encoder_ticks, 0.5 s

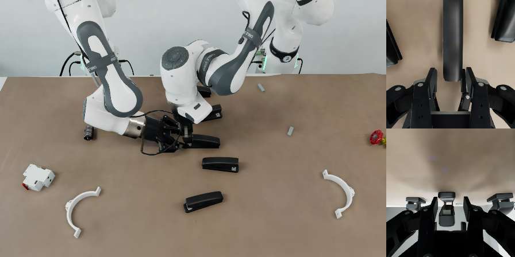R joints -4 23 28 -128 87 137 37, 471 -32 22, 1 85 -52, -100 2 1, 45. L joints -41 25 -7 -100 8 120 -137, 474 -17 60, -1 11 -99, 100 -2 -1, 45. Camera 1038 -34 891, -58 3 -81, 3 100 2
1998,2310,2371,586,3036,3601,2473,45,1578,2330,1973,911,2143,3416,485,45

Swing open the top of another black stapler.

2009,2333,2375,609,3036,3626,2471,45,1577,2339,1973,917,2146,3427,481,45
